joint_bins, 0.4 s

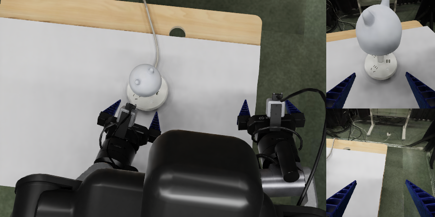R joints 20 -16 13 -111 -9 27 -89, 346 -216 179, 80 13 -58, 17 -99 1, 103. L joints 17 21 -39 -99 -62 25 14, 293 122 136, 83 -17 -54, -20 -98 0, 103. Camera 50 21 1586, 17 2 -99, 12 -99 0

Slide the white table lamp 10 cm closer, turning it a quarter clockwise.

125 98 153 135 109 108 118 196 111 107 134 154 120 131 122 176
